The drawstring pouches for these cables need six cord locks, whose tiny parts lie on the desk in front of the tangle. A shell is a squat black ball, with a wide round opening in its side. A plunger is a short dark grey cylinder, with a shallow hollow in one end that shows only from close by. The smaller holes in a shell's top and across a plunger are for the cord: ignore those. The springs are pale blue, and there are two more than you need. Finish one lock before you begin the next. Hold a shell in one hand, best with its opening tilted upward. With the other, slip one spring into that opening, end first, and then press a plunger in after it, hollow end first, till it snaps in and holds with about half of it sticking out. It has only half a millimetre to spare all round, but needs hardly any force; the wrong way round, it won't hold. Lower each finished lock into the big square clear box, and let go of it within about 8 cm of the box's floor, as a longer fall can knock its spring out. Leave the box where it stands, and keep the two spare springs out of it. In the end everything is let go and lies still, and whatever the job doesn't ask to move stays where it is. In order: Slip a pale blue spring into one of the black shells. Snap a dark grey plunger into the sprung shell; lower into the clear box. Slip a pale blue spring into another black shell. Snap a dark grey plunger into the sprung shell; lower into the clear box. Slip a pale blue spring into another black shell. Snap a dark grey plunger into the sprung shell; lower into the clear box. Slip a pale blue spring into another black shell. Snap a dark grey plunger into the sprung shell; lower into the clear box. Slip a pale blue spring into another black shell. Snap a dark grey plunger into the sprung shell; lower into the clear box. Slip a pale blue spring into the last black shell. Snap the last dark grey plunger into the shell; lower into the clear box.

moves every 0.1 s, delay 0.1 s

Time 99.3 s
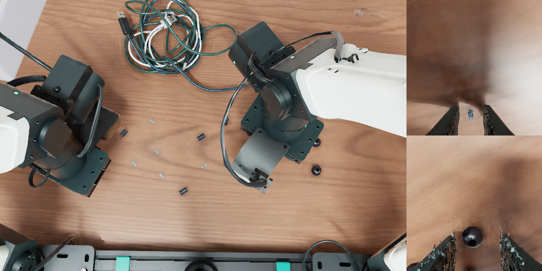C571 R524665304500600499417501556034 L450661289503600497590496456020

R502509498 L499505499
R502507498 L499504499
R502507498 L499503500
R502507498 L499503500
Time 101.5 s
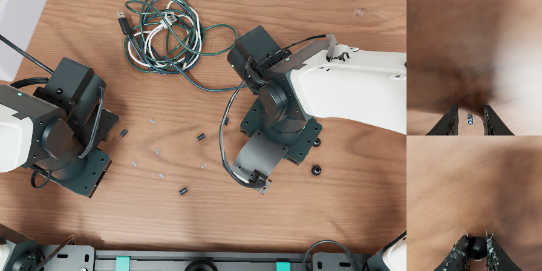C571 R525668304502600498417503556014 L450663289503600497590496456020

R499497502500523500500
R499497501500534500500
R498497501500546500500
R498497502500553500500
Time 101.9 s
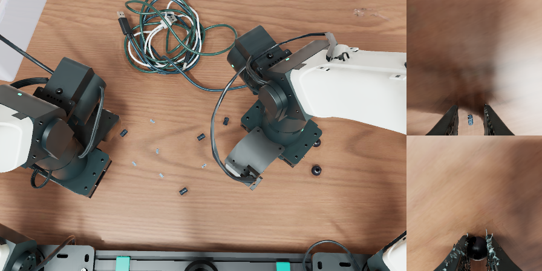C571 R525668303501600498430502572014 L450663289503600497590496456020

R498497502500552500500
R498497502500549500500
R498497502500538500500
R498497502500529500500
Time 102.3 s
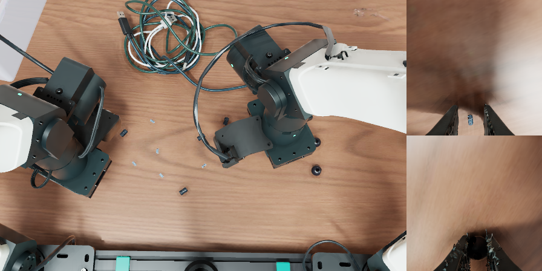C571 R526668303500600498470502595014 L450663289503600497590496456020

R498497502500518500500
R498497503500511500500
R498497503500506500528
R498497503500503500527
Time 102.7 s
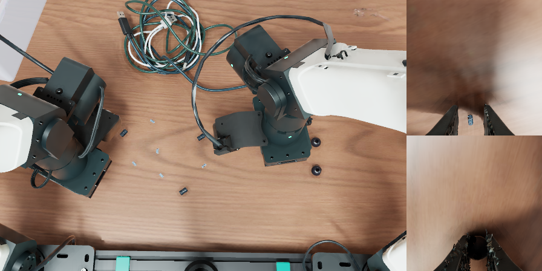C571 R526668302500600497488503599020 L450663289503600497590496456020

R497497504500502501515
R497497504
R497497504
R497497505
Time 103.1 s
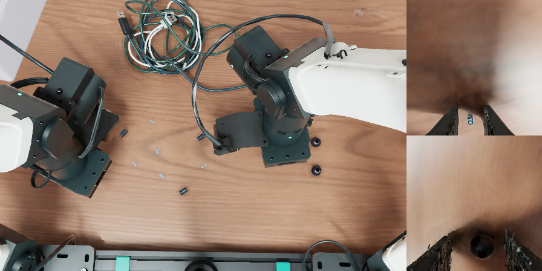C571 R526667302500600496489504599040 L450663289503600497590496456020

R497497505
R498497504
R496495507
R494492509
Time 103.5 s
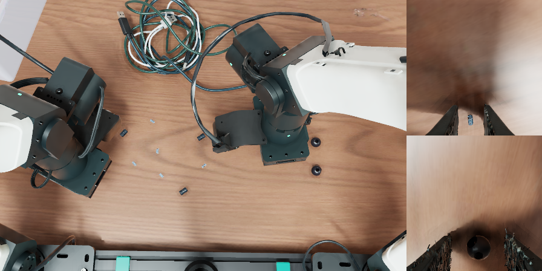C571 R526667302500600496490504599040 L450663289503600497590496456020

R494488508
R497485503
R499489501501497500495
R499491501502494501495
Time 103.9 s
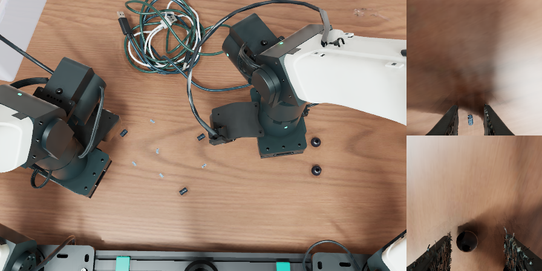C571 R525665304501600496490504599040 L450663289503600497590496456020

R499492501502486501500
R500492501502478502500
R501492500502470502500
R502492499502464502500
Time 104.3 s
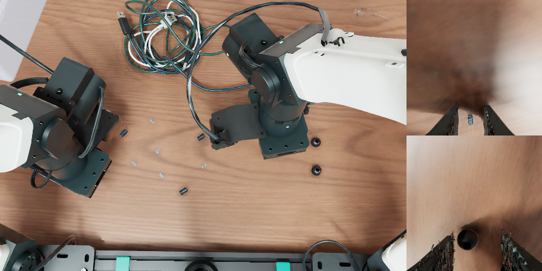C571 R525665304501600495480505598036 L450663289503600497590496456020

R503493498502464502500
R504494497502466501500
R506496495501471500500
R506497494501474500500
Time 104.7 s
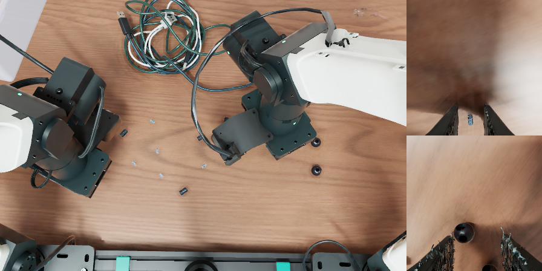C571 R524664305501600496451504587036 L450663289503600497590496456020

R506497495501480500500
R506497495501485500500
R505497496501490500500
R505497495501493500500
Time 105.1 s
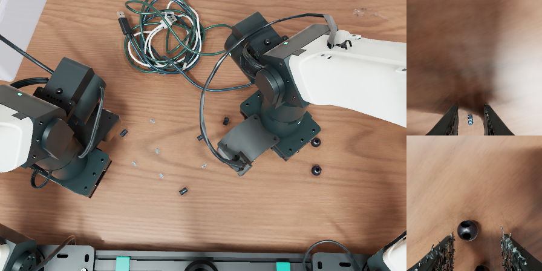C571 R524664305501600496437504578036 L450663289503600497590496456020

R504497495501495500500
R504497496501497500500
R503498497
R502499498
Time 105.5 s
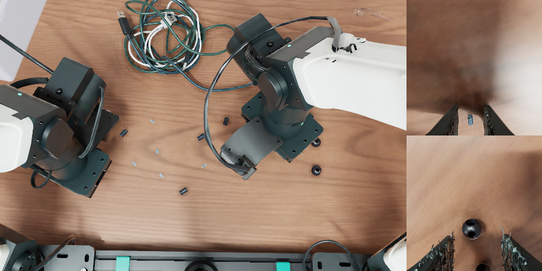C571 R525663304501600496434503575036 L450663289503600497590496456020

R502500499
R501500500
hold
hold
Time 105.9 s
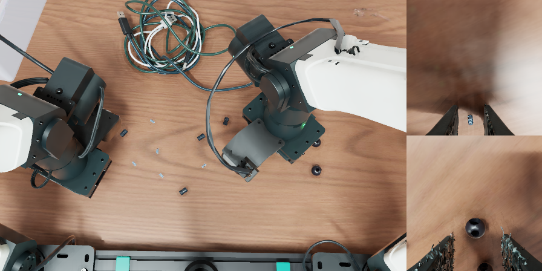C571 R525663303501600497433503574036 L450663289503600497590496456020

hold
R500504500500499500500
R501507500
R502509501500497500500
R502510501
R501510500
R501511499
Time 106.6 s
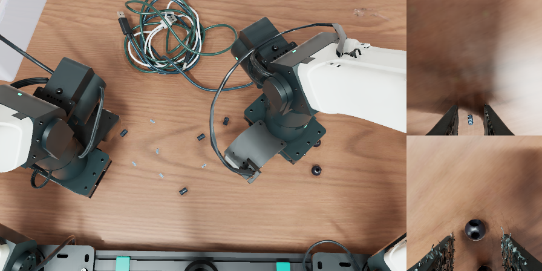C571 R526664304500600498432502573036 L450663289503600497590496456020

R501512498
R502512497497499498500
R502510497
R501508498
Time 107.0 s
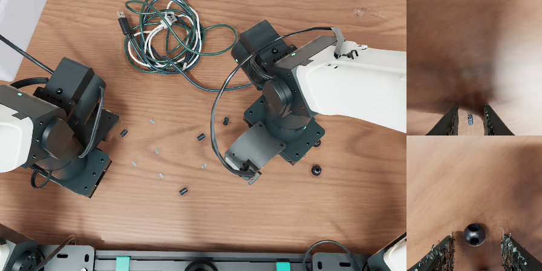C571 R526666304500600498431502573036 L450663289503600497590496456020

R501507499
R501507499
R500505499
R499503500
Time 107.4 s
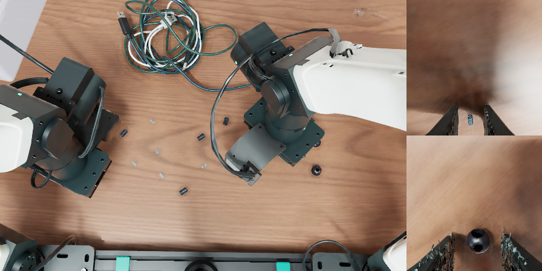C571 R526667304501600496431504572036 L450663289503600497590496456020

hold
hold
R500501501500496500494 L499501500500496500494
R500501501501492500494 L498501500500493501494
R500501500500492500489 L498501500500493501491
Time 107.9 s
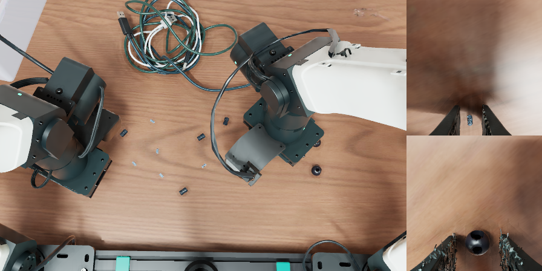C571 R526668304501600497430503571032 L450663289503600497590496458016

R501501499500495500489 L498501500500495501492
R501501499500497500489 L498501500500497501494
R501501498499499499489 L498501500500499501495
R501501498499499499490 L498501500
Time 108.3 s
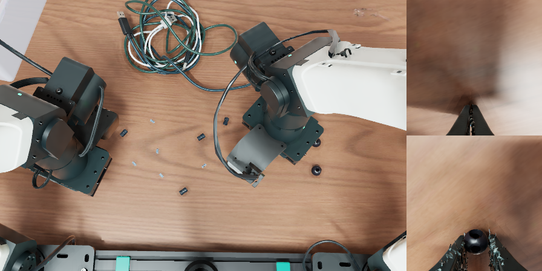C571 R526668304501600498426503567016 L450663289504600497592496462002

R501500498499500499492 L498501500
R500496500500501501495 L499496501500499500500
R498491502500503502495 L500492503
R494483506502510507504 L507480511504497493504
